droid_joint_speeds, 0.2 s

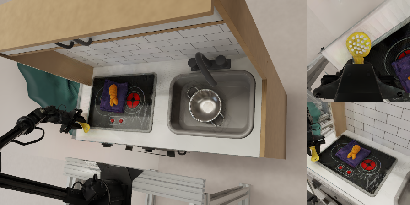R joints 44 19 31 1 40 -11, 204 197 39, -1 -1 -100, 81 -59 0, 22. Camera 152 -501 696, 16 52 -84, 10 -85 -51

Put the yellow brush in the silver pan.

[0.00, 0.01, 0.01, 0.00, -0.02, 0.00, 1.00]
